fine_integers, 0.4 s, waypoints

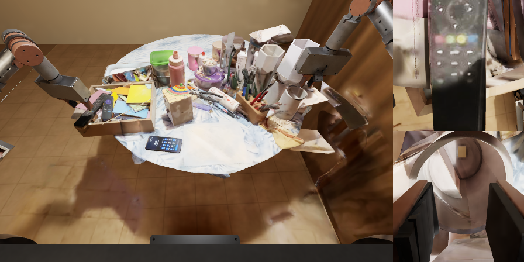R 744 -462 221, 9 -1 -100, 8 100 0, 24. L 668 475 160, 15 -3 -99, -18 -98 0, 64. Base. Head 0 54. Camera 153 1 662, 61 -1 -80, 0 -100 1
74406,-46217,22118,1271,30445,-54,2427,66806,47459,15972,31042,-2864,2423,6440,0,0,0,0,9481

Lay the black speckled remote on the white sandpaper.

74401,-46220,22103,1269,30448,-61,2284,67730,47356,10655,31026,-2674,2645,6251,0,-3,3,-2,9461
